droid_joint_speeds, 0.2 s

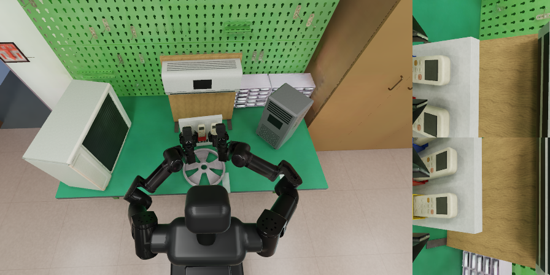R joints -61 -38 68 -108 -95 24 -64, 595 -62 314, 87 12 -48, 13 -99 -1, 69. L joints -39 27 -43 -107 76 35 72, 603 108 295, 90 11 -43, 12 -99 1, 70. Camera -94 -1 1394, 52 0 -86, 0 -100 0

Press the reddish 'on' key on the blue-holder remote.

[0.00, -0.01, 0.00, -0.01, -0.01, 0.00, -0.01, 0.35, 0.00, 0.00, 0.00, 0.00, 0.00, 0.00, 0.00, 0.35]
